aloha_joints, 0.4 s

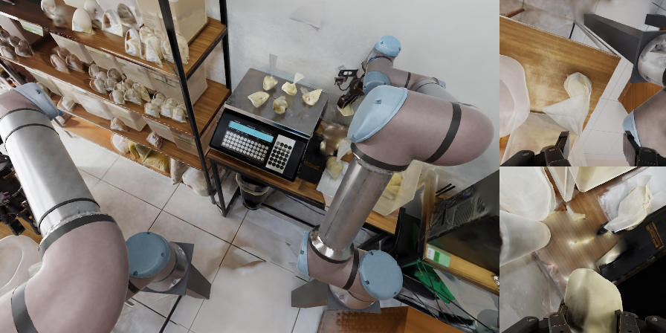R joints 75 -63 93 -121 -82 -54, 662 -307 200, 7 13 -99, -64 77 6, 45. L joints 134 -108 113 -64 -79 -137, 22 583 373, -50 -21 -84, 4 -97 22, 60. Camera -121 35 1058, 48 2 -88, 8 -100 2
[2.342, -1.893, 1.969, -1.111, -1.380, -2.391, 0.68, 1.309, -1.105, 1.617, -2.109, -1.436, -0.944, 0.51]

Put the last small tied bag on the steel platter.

[2.342, -1.893, 1.969, -1.111, -1.380, -2.391, 0.69, 1.383, -1.158, 1.553, -2.006, -1.440, -0.870, 0.06]
